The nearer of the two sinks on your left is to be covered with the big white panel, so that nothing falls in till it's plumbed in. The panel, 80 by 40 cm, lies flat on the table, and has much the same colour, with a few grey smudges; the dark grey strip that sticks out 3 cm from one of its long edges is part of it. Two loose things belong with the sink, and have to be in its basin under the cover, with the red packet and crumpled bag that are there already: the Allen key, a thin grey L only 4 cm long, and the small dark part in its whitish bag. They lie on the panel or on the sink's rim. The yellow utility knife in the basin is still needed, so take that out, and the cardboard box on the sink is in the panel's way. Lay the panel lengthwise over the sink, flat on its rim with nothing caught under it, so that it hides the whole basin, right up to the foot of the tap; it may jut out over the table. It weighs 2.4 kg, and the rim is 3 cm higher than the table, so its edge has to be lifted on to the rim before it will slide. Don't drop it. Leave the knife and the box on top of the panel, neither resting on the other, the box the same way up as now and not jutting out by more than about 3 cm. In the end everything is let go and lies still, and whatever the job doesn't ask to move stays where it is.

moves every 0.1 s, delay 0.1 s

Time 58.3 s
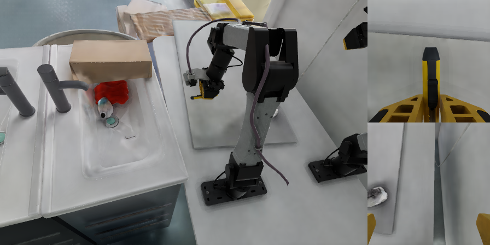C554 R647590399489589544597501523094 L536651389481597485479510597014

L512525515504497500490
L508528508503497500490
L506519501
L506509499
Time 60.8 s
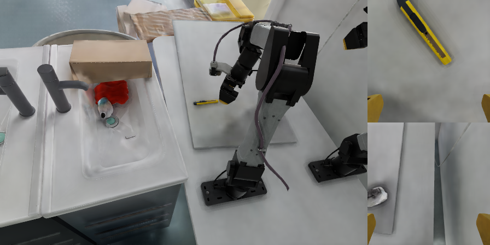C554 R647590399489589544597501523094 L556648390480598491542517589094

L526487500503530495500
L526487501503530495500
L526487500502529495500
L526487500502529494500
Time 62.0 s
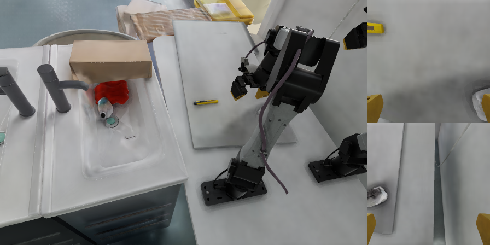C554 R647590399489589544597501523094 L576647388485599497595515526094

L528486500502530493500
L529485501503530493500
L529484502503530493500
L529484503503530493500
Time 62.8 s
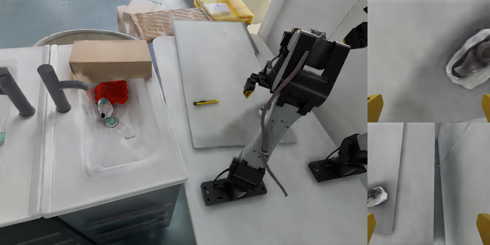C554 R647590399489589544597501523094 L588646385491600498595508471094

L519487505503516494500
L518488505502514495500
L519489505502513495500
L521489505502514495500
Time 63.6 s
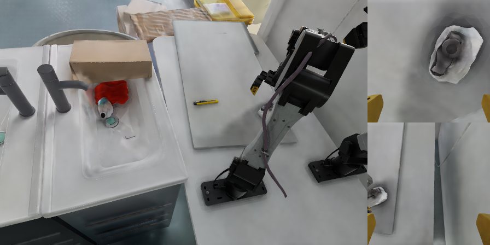C554 R647590399489589544597501523094 L594645385494600499585505447094

L512491505502504495500
L512491505502503495500
L511491505502503496500
L511491505503502496500
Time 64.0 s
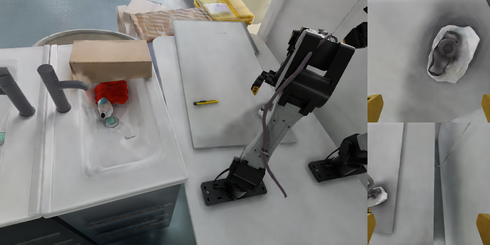C554 R647590399489589544597501523094 L594645384494600498584504445094

L511491505503502496500
L511491505503502496500
L510491504502502496500
L510491504502502496500
L511491505503502496500
L511491505503502496500
L511491505503502496500
L510491504502502496500
L510491504502502496500
L511491505503502496500
L514491504502506496500
L516491504502509495500
L519491504502512495500
L521491503501514495500
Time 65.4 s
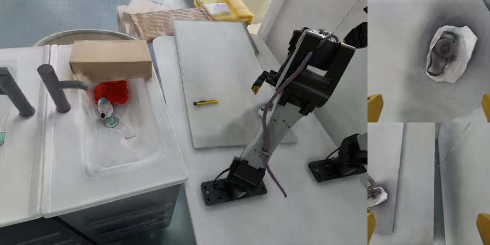C554 R647590399489589544597501523094 L595644384495600498581503442094

L519491504501511495500
L515491504502508495500
L512491504502505495500
L512491504502504495500
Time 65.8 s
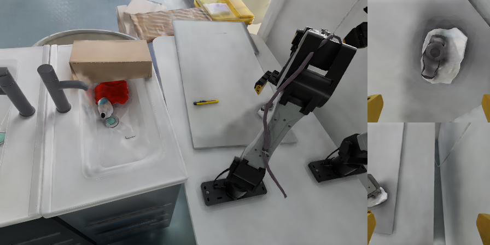C554 R647590399489589544597501523094 L597644384495600498576502435094

L512491504502503495500
L512491504502502495500
L511491504503502496500
L511491504503502496500
L511491504502502496500
L511491503502502496500
L511491504503502496500
L511491504503502496500
L511491504502502496500
L511491503502502496500
L511491504503502496500
L513502504503502496500
L514514502502502496500
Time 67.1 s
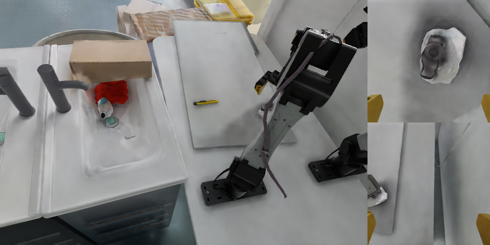C554 R647590399489589544597501523094 L597644384496600498576502435094

L514526499501502497500
L511534493498502498500
L509531494498502498500
L508525495
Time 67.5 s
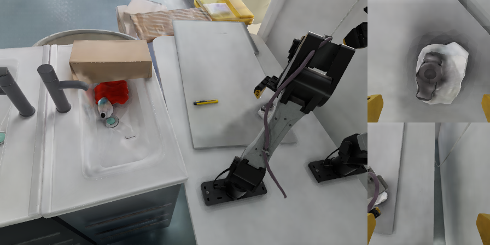C554 R647590399489589544597501523094 L599653385497600500575502433094

L508520496
L508518496
L508511496
L508505496
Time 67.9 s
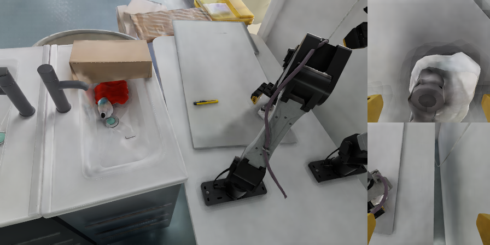C554 R647590399489589544597501523094 L599660385496600499574502433094

L509501498500501497460
L509500498500501497460
L509500498500501497460
L509500498500501497460
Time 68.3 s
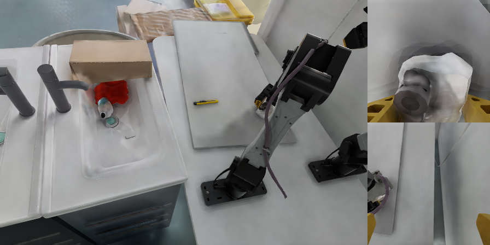C554 R647590399489589544597501523094 L599661385496600499574502433053

L509500498500501497460
L509500498500501497460
L509500498500501497460
L507490497
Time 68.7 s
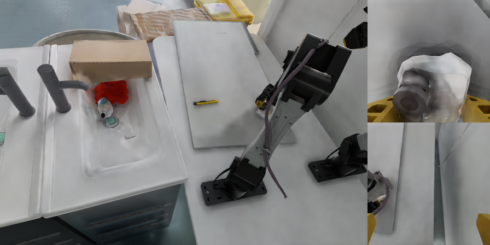C554 R647590399489589544597501523094 L600661385497600499574502433051

L504480498
L503466501
L505453506503499498490
L509449513507499496490
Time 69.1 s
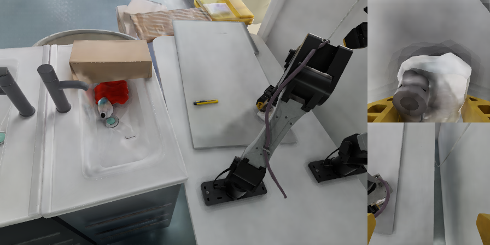C554 R647590399489589544597501523094 L599660381495600494574499432051

L508450513508499495490
L507460511508500495490
L506470510508500495490
L505476509507500496490
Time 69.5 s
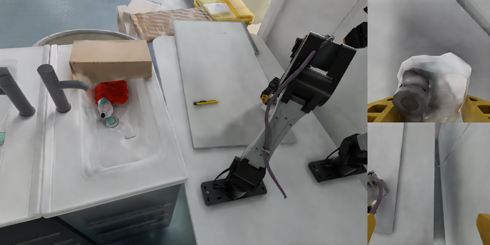C554 R647590399489589544597501523094 L600651382496600494574499432051

L505478508506500496490
L505478508506499496490
L505478508506499496490
L505478508506500497490
L504478508506500497490
L504478509506500497490
L504479509506500497490
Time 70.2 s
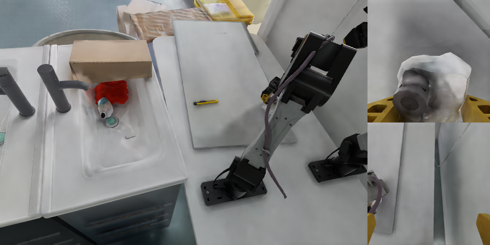C554 R647590399489589544597501523094 L601650382496600494574499432051

L505479509507500496490
L504480508506499497490
L504480508506499497490
L504480508506500497490
L504480508506500497490
L504480508506500497490
L504480508506500497490
L504480508506500497490
L504480508506500497490
L504482507506500497490
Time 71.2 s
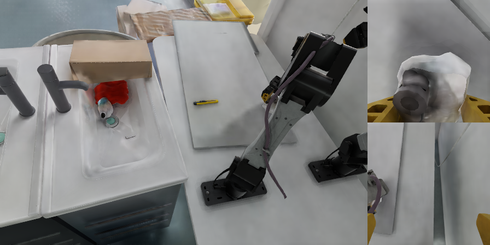C554 R647590399489589544597501523094 L601649383497600495574499432051

L502487505504499498490
L501494502
L500498501
hold
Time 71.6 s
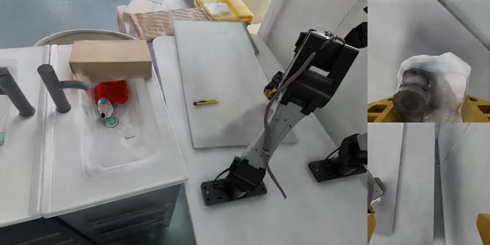C554 R647590399489589544597501523094 L602645384499600499574500432051

hold
hold
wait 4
L485499496501495500490
L471499492502489500490
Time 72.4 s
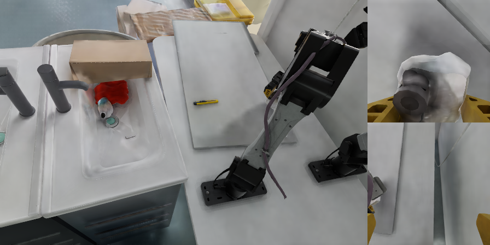C554 R647590399489589544597501523094 L602645384499600499574500433051

L467500489502488501490
L460504489501484502490
L456508487500483503490
L455509486500483503490
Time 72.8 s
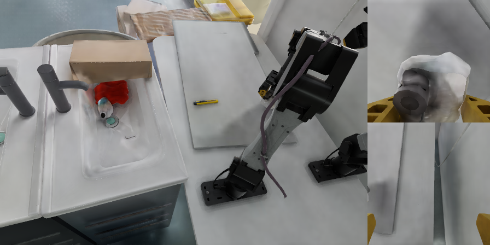C554 R647590399489589544597501523094 L594642382501600503582501442051

L454507487501482503490
L453506486501482503490
L455507486500483503490
L454508486500483504490
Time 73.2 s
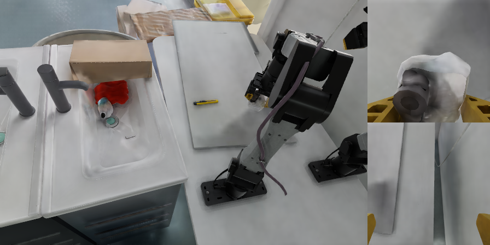C554 R647590399489589544597501523094 L580641378500600505591502459051

L454509485500482504490
L456509485500483504490
L455508485500483503490
L454509484500483503490
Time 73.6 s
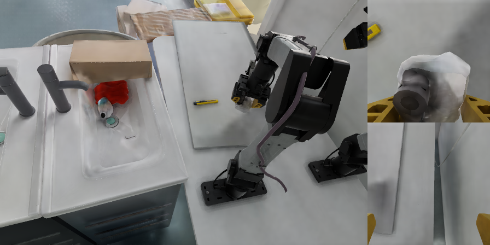C554 R647590399489589544597501523094 L568641375498600507597504476051

L456509484500484503490
L457509483499484503490
L455509482499484503490
L458510482499485503490
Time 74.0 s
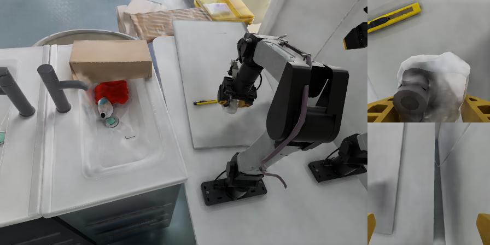C554 R647590399489589544597501523094 L554640372496599510600504495051

L458510482499485503490
L457510482499485503490
L459510482498486502490
L459510481498487502490
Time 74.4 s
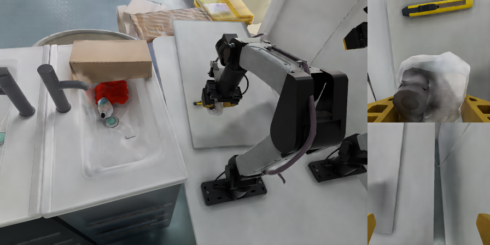C554 R647590399489589544597501523094 L541640369493599512599505516051

L458510480498486502490
L462510481499487502490
L462510480499487501490
L461510480498487501490
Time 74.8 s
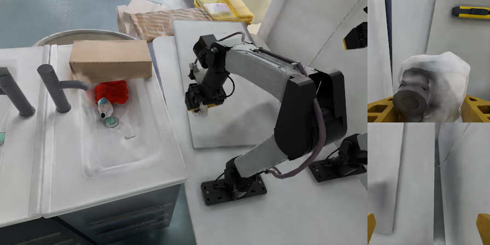C554 R647590399489589544597501523094 L527639366489599513594506534051

L463510481498487500490
L463510483499487500490
L459510485499486500490
L461510487499487499490
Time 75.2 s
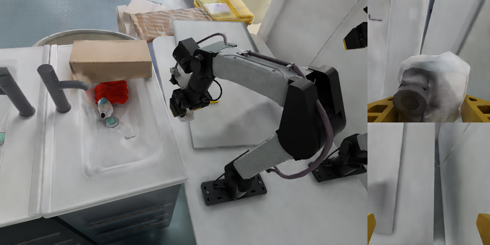C554 R647590399489589544597501523094 L515639360485598513586507550050

L461512489500487499490
L459513490501486500490
L464514490500487499490
L464518490501486498490
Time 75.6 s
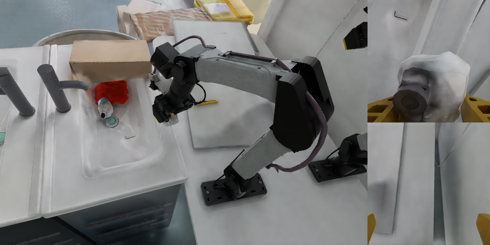C554 R647590399489589544597501523094 L503640357482598512578507563050

L463522489501484498490
L465522489501484498490
L467525489501484498490
L465528490502483498490
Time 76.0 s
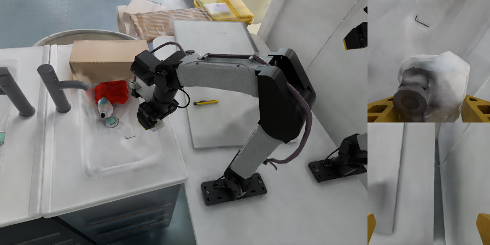C554 R647590399489589544597501523094 L490645353479597510565506576050

L468529489502483498490
L469531488502483497490
L468531487502482498490
L468531488502483498490
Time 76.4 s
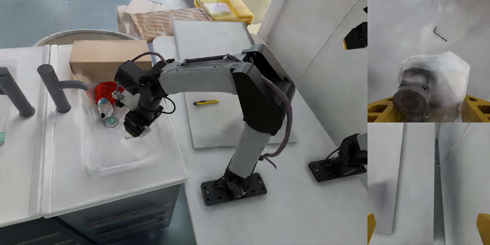C554 R647590399489589544597501523094 L479652351476597509551504586050

L473536488502484497490
L475541489501485497490
L480541489501487497490
L488546491500491497490
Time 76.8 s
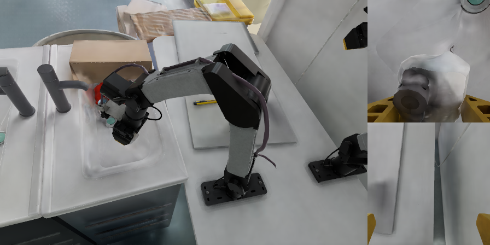C554 R647590399489589544597501523094 L469660349474596509537502593050

L494549492500494497490
L502543491499496495490
L511548487497497493490
L513552487497498493490
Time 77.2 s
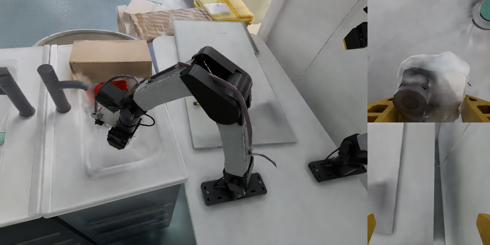C554 R647590399489589544597501523094 L463669350471595510533500595050

L514545487497498493490
L517536485496498492490
L514524487497498494527
L511521488498499495527
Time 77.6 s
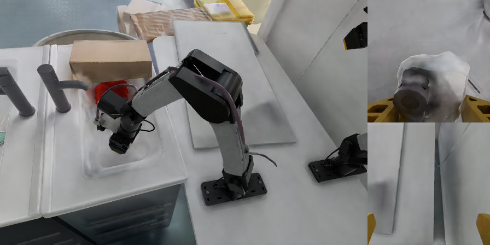C554 R647590399489589544597501523094 L464676350472596509532500595052

L512521488498499495521
L512521487497499494500
L513522487497499494500
L513521487497499494500
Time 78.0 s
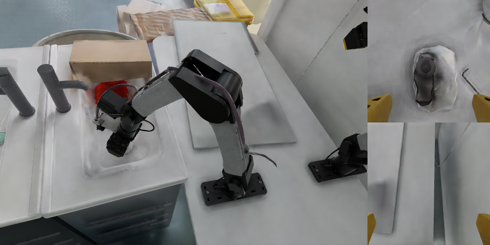C554 R647590399489589544597501523094 L463675350471595510532500595076

L513506487497499494500
L513490487497499494500
L511469492501497496519
L502447501506496502519
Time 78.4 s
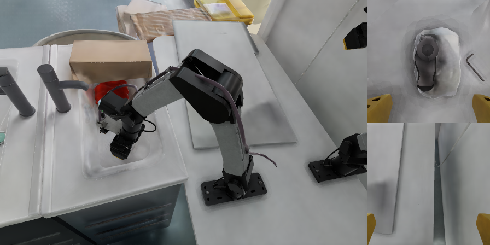C554 R647590399489589544597501523094 L469675348479598506532501595080

L501443513514492505509
L507451519519489504500
L517465522522487500500
L526474523523487496500
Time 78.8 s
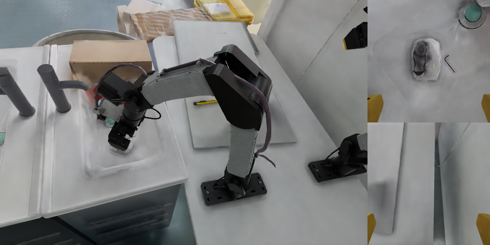C554 R647590399489589544597501523094 L468655351471594517525490596094

L532481525523487494500
L531483526523487494500
L528483526524487495500
L526484526524487494500
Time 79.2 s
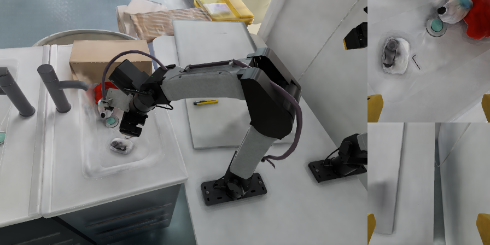C554 R647590399489589544597501523094 L474644360466587536514466593094

L523487527523487493500
L521490528523487493500
L516494529522487493500
L513497529522486492500
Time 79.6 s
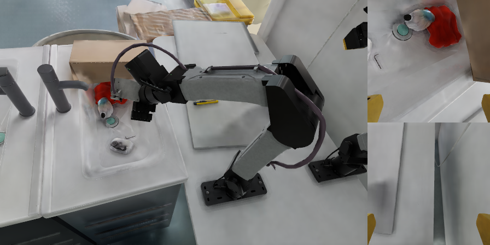C554 R647590399489589544597501523094 L478634370459573554504442582094

L506501531521486491500
L503505531521486491500
L497510531519486491500
L495522526515487490500
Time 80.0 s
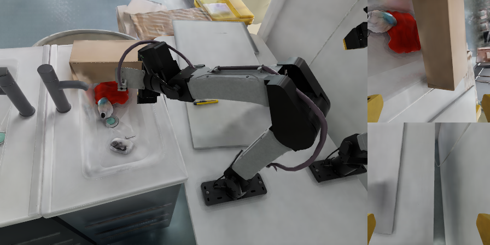C554 R647590399489589544597501523094 L478624384452554569498421561094

L495531518509488489500
L494535511505490490500
L493534508502492492500
L493535506500493493500
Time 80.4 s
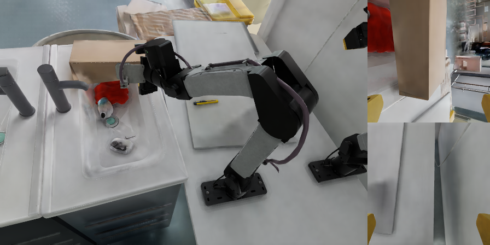C554 R647590399489589544597501523094 L476623392448545573491412547094

L494532505498495494500
L494527505498496496500
L494522505499496498500
L493518506499497499500
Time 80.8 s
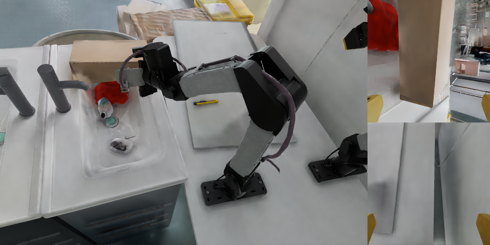C554 R647590399489589544597501523094 L474628395448545572484412544094

L493517506499497499500
L492517506499497499500
L493515504499497499500
L494514502498498499500
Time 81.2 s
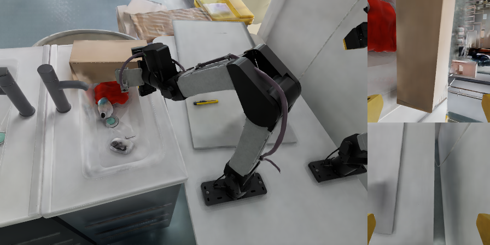C554 R647590399489589544597501523094 L473630397447544572483411542094

L495513501
L496512501
L496513500498498500500
L496514500498498499500
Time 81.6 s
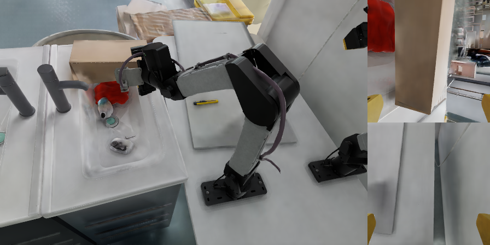C554 R647590399489589544597501523094 L473630398447544572483411542094

L497514500497498499500
L497515499497498499500
L497515499497499499500
L497515499497499499500
L497515499497499499500
L497515499497499499500
L497515499497499499500
L497515499497499499500
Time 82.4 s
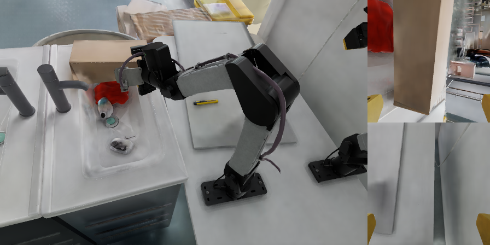C554 R647590399489589544597501523094 L472630398446544572483411541094

L497512499
L497507499
L498503499
L499501499
